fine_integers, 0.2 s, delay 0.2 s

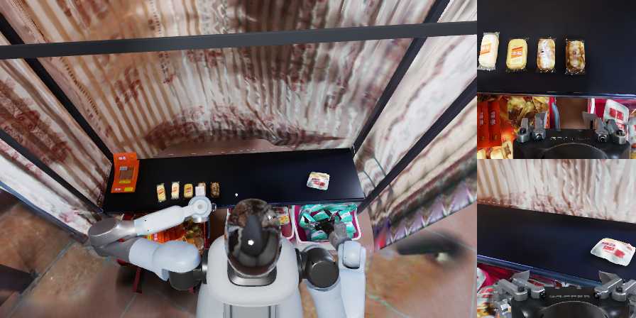R 298 -311 184, 77 26 -58, 31 -95 -2, 103. L 346 206 130, 34 3 -94, 7 -100 -1, 56. Camera -150 21 1424, 52 2 -86, 0 -100 -2
29833,-31120,18359,-26266,-4045,-13496,10340,34564,20611,12975,-30749,-1014,-5465,5568

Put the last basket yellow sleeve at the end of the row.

29833,-31120,18359,-26266,-4045,-13496,10340,33982,20540,12983,-30788,-1014,-5377,5649
